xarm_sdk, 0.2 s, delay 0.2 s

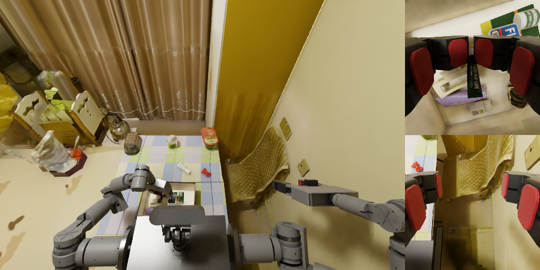R 263 -499 905, 58 1 -81, 0 -100 -1, 106. L 377 164 519, 14 -8 -99, -35 -94 2, 2. Camera -122 -49 1695, 66 -4 -75, -2 -100 3
right.set_servo_cartesian([263.2, -499.0, 904.8, -179.3, -35.8, -0.5])
right.set_gripper_position(850)
left.set_servo_cartesian([376.9, 163.8, 519.2, 178.6, -9.1, -20.5])
left.set_gripper_position(18)

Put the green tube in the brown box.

right.set_servo_cartesian([263.2, -499.0, 904.7, -179.3, -35.7, -0.5])
left.set_servo_cartesian([377.0, 163.5, 521.1, 178.6, -9.1, -20.5])
left.set_gripper_position(573)
